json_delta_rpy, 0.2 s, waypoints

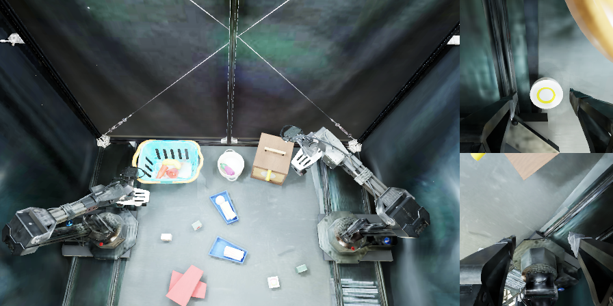R 208 -282 253, -2 -3 -100, 67 -75 1, 61. L 126 386 32, 17 0 -99, 1 -100 0, 62. Camera -222 7 1252, 43 -1 -90, 1 -100 2

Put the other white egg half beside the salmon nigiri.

{"right": {"position": {"x": 0.1, "y": 0.0, "z": -0.1}, "grip": 1.00}, "left": {"position": {"x": 0.8, "y": -0.7, "z": -0.1}, "rotation": {"roll": -0.1, "pitch": -0.1, "yaw": 0.0}, "grip": 0.88}}
